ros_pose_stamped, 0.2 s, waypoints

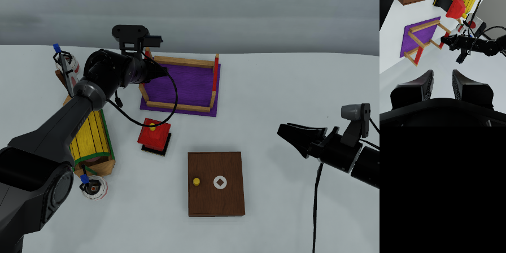R 392 -159 203, 50 80 -35, -38 56 74, 28. L 580 152 73, 49 -11 -86, 5 99 -9, 8. Camera 163 18 791, 36 2 -93, 6 -100 0
right_pose: {position: {x: 0.3915, y: -0.1587, z: 0.2033}, orientation: {x: -0.043, y: 0.819, z: 0.468, w: 0.328}}
right_gripper: {position: 0.0277}
left_pose: {position: {x: 0.5804, y: 0.1523, z: 0.0734}, orientation: {x: 0.012, y: 0.965, z: -0.052, w: 0.256}}
left_gripper: {position: 0.0078}

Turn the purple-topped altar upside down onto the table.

right_pose: {position: {x: 0.3913, y: -0.1586, z: 0.2031}, orientation: {x: -0.044, y: 0.820, z: 0.468, w: 0.328}}
right_gripper: {position: 0.0284}
left_pose: {position: {x: 0.5777, y: 0.1515, z: 0.0673}, orientation: {x: 0.008, y: 0.967, z: -0.056, w: 0.250}}
left_gripper: {position: 0.0000}
